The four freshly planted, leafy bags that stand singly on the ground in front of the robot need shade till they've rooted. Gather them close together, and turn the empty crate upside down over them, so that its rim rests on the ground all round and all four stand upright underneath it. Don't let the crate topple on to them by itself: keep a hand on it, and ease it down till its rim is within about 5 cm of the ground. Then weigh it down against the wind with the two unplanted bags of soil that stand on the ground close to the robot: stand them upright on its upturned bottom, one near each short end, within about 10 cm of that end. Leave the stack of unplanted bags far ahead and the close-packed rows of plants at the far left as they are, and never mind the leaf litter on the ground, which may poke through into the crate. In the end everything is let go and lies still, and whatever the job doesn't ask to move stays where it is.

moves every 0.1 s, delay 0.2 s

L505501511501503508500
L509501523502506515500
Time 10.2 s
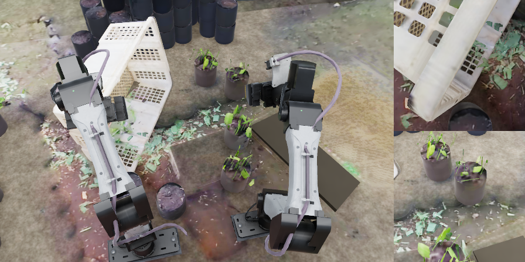C556 R554679411481553583597498524094 L440682383493590543598498521094

L512501529502507521500
L509501528501505523500
L506502527501503525500
L504503528501502526500
L503502528501502527500
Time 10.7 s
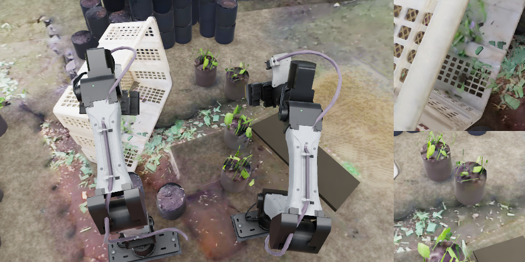C556 R554679411481553583597498524094 L447682395480585549598520507094

L502501529501503527500
L502500529501504528500
L503500528501505529500
L505500528501505529500
L505499528501505529500
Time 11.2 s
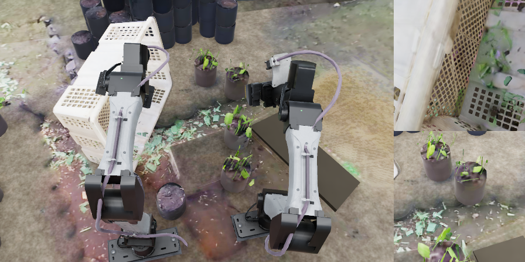C556 R554679411481553583597498524094 L452684410460573556587548499094

L505499528500505530500
L506500527499506530500
L507500527499506530500
L507500527498506530500
L507501524497505529500
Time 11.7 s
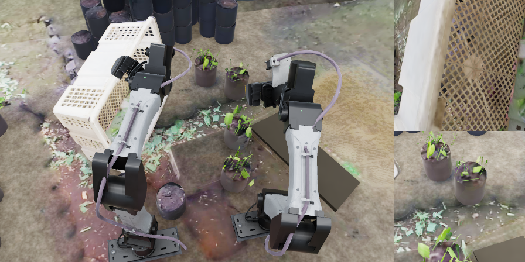C556 R554679411481553583597498524094 L457684425446553566567574495094

L506502520496504526500
L505503515496504523500
L502502508496502517500
L502502506496502514500
L503501507497501512500
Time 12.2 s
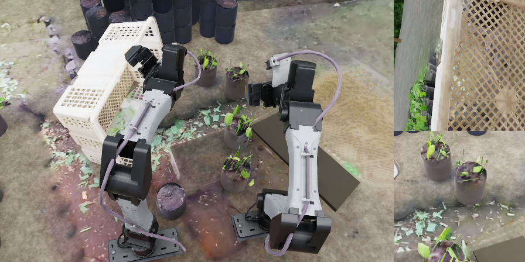C556 R554679411481553583597498524094 L460684435439536571543590492094

L505502508498501511500
L505503507498501510500
L504504507498501509500
L504503507498501509500
L504503507498501509500
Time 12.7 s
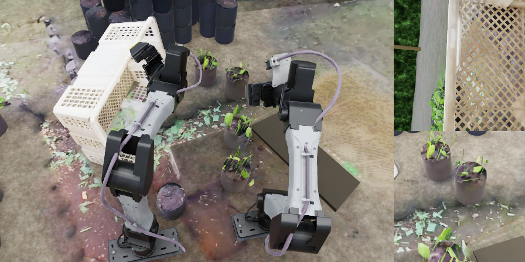C556 R554679411481553583597498524094 L461683438438529573533594491094

L504503504498501507500
L503503502497500505500
L502502500498500503500
L502501500
L502501500
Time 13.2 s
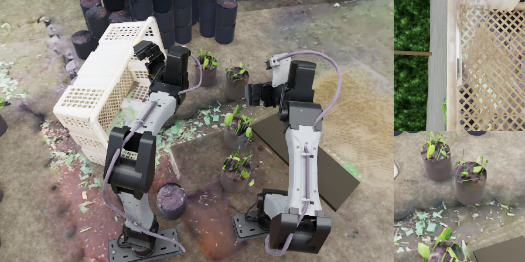C556 R554679411481553583597498524094 L462684440438526574526596489094

hold
hold
hold
hold
hold
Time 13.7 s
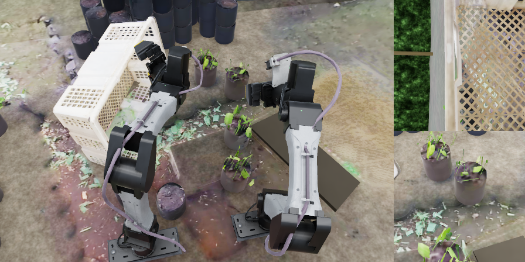C556 R554679411481553583597498524094 L463684440437525574525596488094

hold
L487504505500500500476
L475508508500500500476
L469512510499501500489
L473512508497502500500
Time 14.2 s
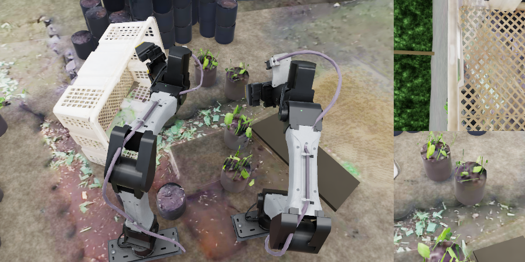C556 R554679411481553583597498524094 L461684441437523574525596491071

L479511508497503500500
L483508509499504499500
L482509508499504499500
L483509507498503499500
L486508506498503499500
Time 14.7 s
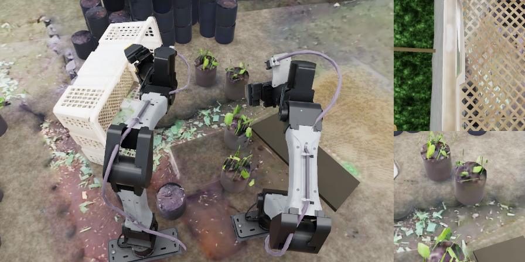C556 R554679411481553583597498524094 L452687443436523573525596491071

L488506506499503499500
L488505505
L488506505
L488506505
L490506504
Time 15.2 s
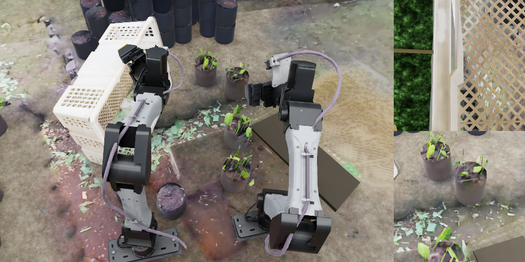C556 R554679411481553583597498524094 L448688445437524574525596490071

L492504503
L494503502
L495503502
L495503502
L495503501
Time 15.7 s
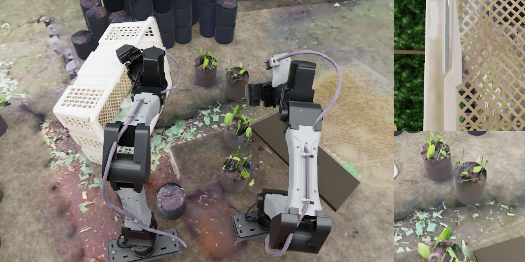C556 R554679411481553583597498524094 L446689445437524574525596489071

L496502501
L498501501
hold
hold
L500500500500500500460
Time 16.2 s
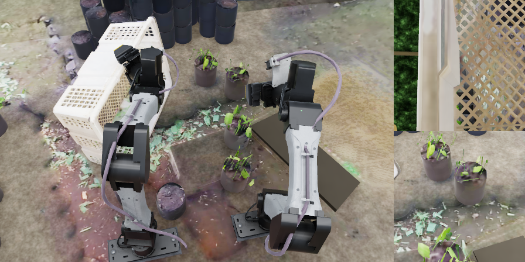C556 R554679411481553583597498524094 L445690446438525574525596489071

L499500500500500500460
L499500500500500500460
L500500500500500500469
L501504499498500500480
L502510499496500501493
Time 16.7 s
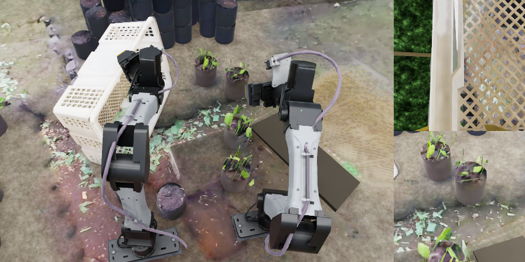C556 R554679411481553583597498524094 L444687446438522575526596493008

L502508499496500501493
L502509499496500501493
L502509499496500501493
L502508499497500501493
L502508499497501501493
L502508499496501501493
L502508499497501500493
L502507499497500500493
L502507499497500500493
L501507499497500501493
L501507499
L501508499497500500493
L501508499
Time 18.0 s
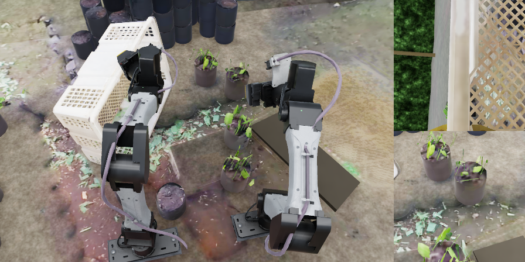C556 R554679411481553583597498524094 L444687446438523575526596492008

L498493500497498500493
L494479501497496500493
L494480501499496501493
L495480502503497501493
L496481501503498503493
L496481501503498503493
L496482501503498503493
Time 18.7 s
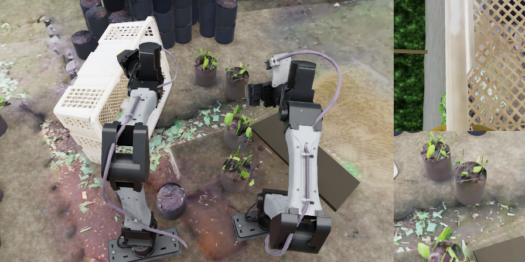C556 R554679411481553583597498524094 L444687446438528573528595487008

L496482501502498503493
L486483503502491503493
L476483504503484503493
L467485503503477503493
L462486499504474503493
L465487494504477503493
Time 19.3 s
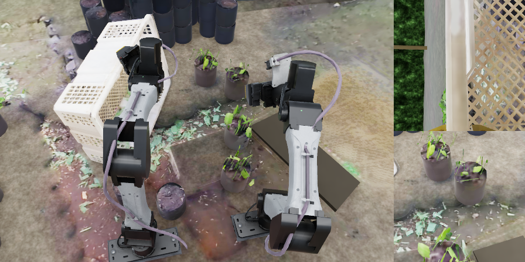C556 R554679411481553583597498524094 L442686450433529568529595488008

L468492491503480503493
L473495489503483504493
L477497490502486504493
L478499490502487504493
L479501492502488503493
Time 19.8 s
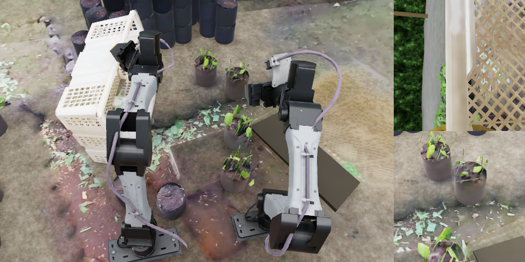C556 R554679411481553583597498524094 L437687451423528557530595494008

L479503492501488503493
L479505493501488502493
L480506493501489501493
L481506492501490501493
L483506492501491501493
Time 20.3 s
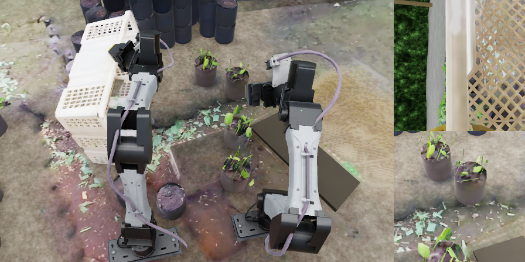C556 R554679411481553583597498524094 L435687451419526553528596495008

L483506492501491501493
L483506492501491501493
L483506492501492501493
L484506492501492501493
L485506493501493501493
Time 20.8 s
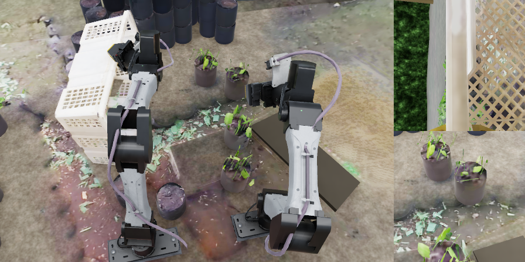C556 R554679411481553583597498524094 L435687451419526552528596496008

L489506494501494500493
L494506496500497500493
L500506498
L502506500
L502506500
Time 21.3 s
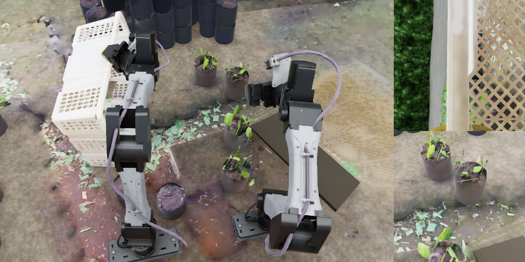C556 R554679411481553583597498524094 L430687449415524547527596499008

L502506500
L502506500
L502506500
L502506500
L502506500
L502506500
L502506500
R498507494497499499500 L501503500500500500540
R496513488494498498500 L500500500500500500540
R495518484493497497500 L502498502500502499540
R493518483493496496500 L509490506503505498540
R494518484493496496500 L525483500505507497540
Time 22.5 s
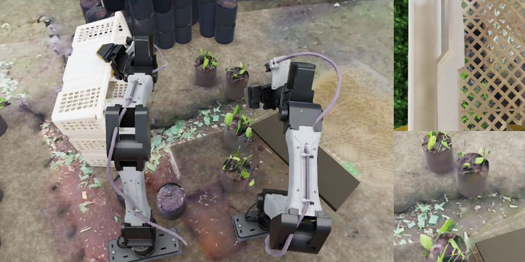C556 R553682408480558579597499525094 L427691447412524540525597496054

R495516487494497496500 L538480492505507497520
R496516488495497496500 L548476486507507497505
R498511491497498496500 L545467491511508496500
R498512490496498496500 L543458485516505491500
R496515488495497496500 L540459477519502486500
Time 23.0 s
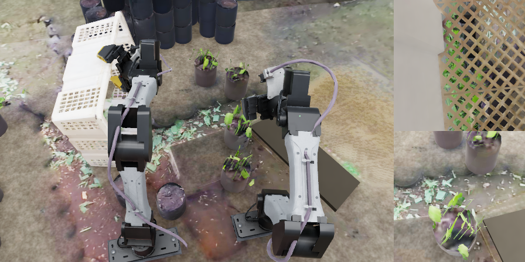C556 R551688402479564574596499529094 L434694443411526538524597491093

R496516488494497496500 L538458479523501484500
R497516488494497496500 L538453478530500481500
R497516487494497496500 L534451473532499479500
R497515488494497496500 L529453475531498479500
R496515488495497496500 L526456474532498478500
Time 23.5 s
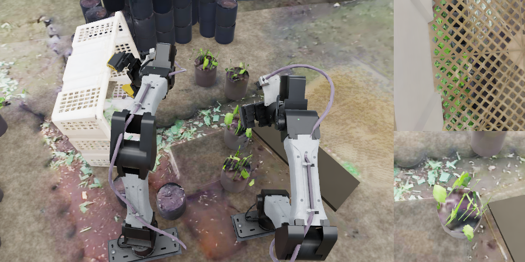C556 R549693398478570568595498532094 L442693429412534533533594493093

R496516487494497496500 L524461470531498477500
R497516487494497497500 L522466471529499477500
R498516488494498497500 L522472468527499476500
R497517487494497496500 L521480465524499475500
R497516487494497496500 L521487469521500476500
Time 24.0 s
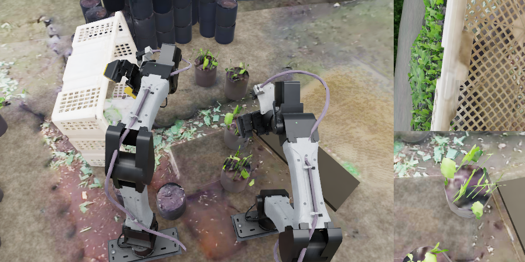C556 R548698393478576561593498536094 L444684415414539532546587518093

R497515487494498496500 L518488468521500475500
R497516487494498497500 L516489464520499475500
R498516488494499497500 L515490466519500476500
R498516488494499497500 L511489466520500475500
R497517487494499497500 L507491465518500475500
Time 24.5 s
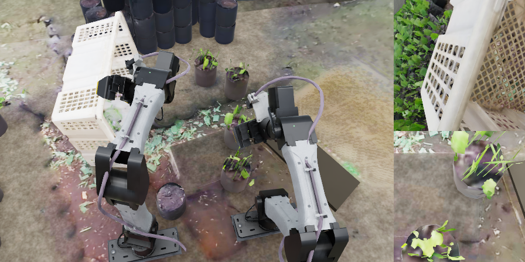C556 R546703387478581554591497540094 L445681400418548532557573537093

R498515487494499497500 L505493468515501477500
R498516487494500497500 L499493468515500476500
R498516487493500497500 L495495467515500476500
R499516487493500497500 L497496470513501478500
R499515487494500497500 L497495471514502477500
